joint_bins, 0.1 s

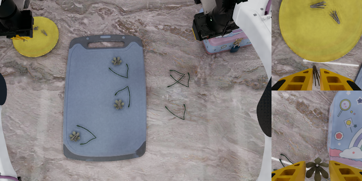R joints 13 122 110 -61 -3 -5, 465 -188 124, 26 11 -96, 32 -95 -2, 29. L joints 4 137 130 -80 1 -1, 473 338 89, 3 0 -100, 10 -100 0, 8. Camera -1 -10 871, 36 2 -93, 1 -100 -2

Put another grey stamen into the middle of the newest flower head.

131 127 126 131 128 129 66 128 128 128 128 128 128 11
